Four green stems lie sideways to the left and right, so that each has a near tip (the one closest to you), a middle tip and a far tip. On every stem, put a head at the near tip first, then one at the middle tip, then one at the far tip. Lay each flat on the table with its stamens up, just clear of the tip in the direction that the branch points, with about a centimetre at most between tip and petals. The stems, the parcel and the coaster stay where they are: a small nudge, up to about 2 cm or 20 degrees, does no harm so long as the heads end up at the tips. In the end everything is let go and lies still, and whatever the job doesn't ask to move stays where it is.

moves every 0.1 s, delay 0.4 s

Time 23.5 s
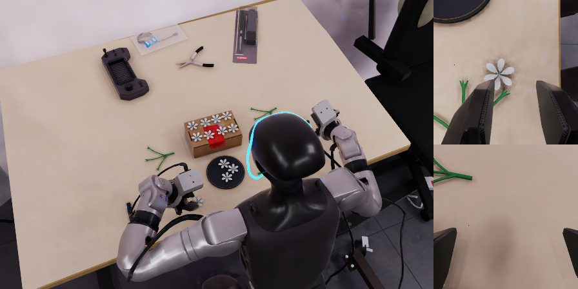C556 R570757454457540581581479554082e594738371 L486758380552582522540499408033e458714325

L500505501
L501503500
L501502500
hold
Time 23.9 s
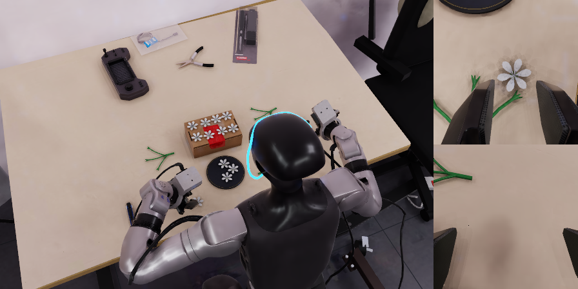C556 R570757454457540581581479554082e594738371 L485761383549582530553500415033e459717325

hold
hold
hold
hold
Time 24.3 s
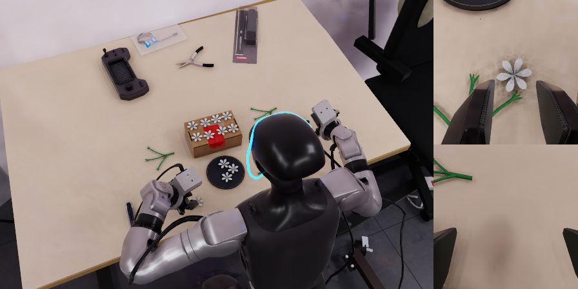C556 R570757454457540581581479554082e594738371 L486761383549582530554499416033e459717325

L503506502
L506512504
L505515503
L503515501
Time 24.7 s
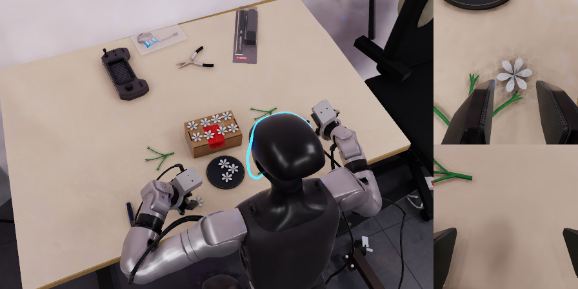C556 R570757454457540581581479554082e594738371 L486762383549582530554499416033e459717325

L501512500
L501509500
L500505500
L500502500
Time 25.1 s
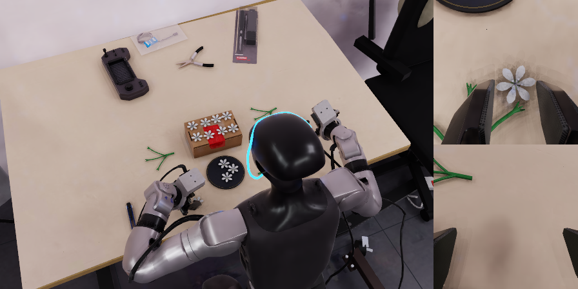C556 R570757454457540581581479554082e594738371 L487765384549582530554499416033e460720326

hold
L500502499
L500502499
L500502499
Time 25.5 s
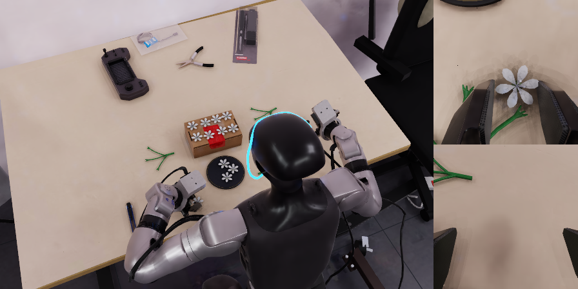C556 R570757454457540581581479554082e594738371 L488768384549582531554499416033e461721326

hold
L500501499
L500502499499500500479
L500502499499500500479
L499502498499499500487
L499501498499499500492
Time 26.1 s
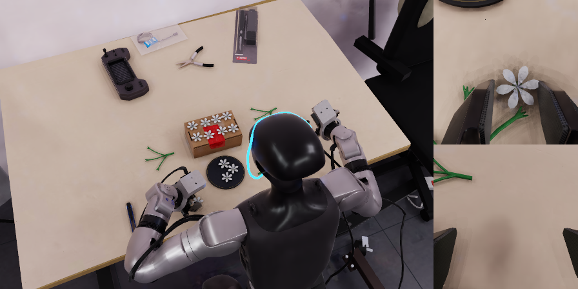C556 R570757454457540581581479554082e594738371 L488768384549582531553500416033e461721327

L499491498499500500492
L499481497499501500492
L500473493500508500490
L502471490501514499490
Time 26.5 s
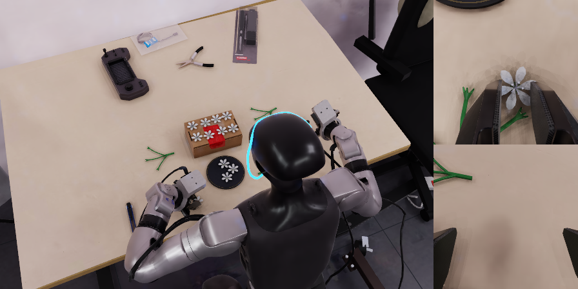C556 R570757454457540581581479554082e594738371 L488768384549582530553500415022e460721327

L501480489502517499490
L502489489502516498490
L501497491501513499490
L500501492501510500490
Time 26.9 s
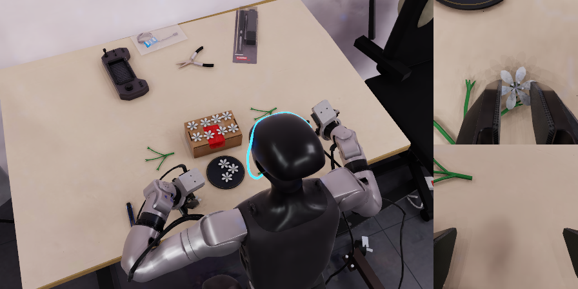C556 R570757454457540581581479554082e594738371 L487763383549583527550499413022e459718326

L499501495500506500490
L500500497500503500490
L500499498
hold
